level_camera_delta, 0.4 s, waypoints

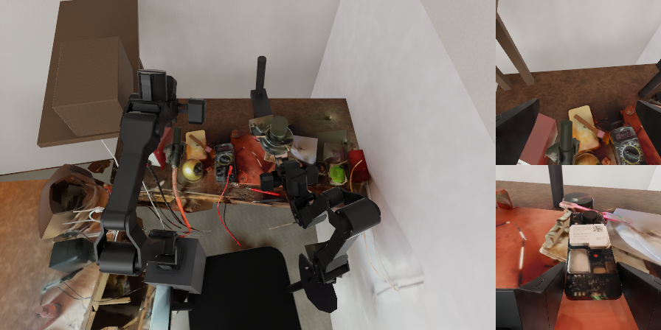R 141 904 477, -15 43 89, 99 -1 17, 41. L -181 650 532, 7 63 77, 100 0 -9, 86. Camera 949, 2 88 47, 100 -2 0

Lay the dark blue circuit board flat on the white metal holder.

R494507514500499500459 L500500500500500500501
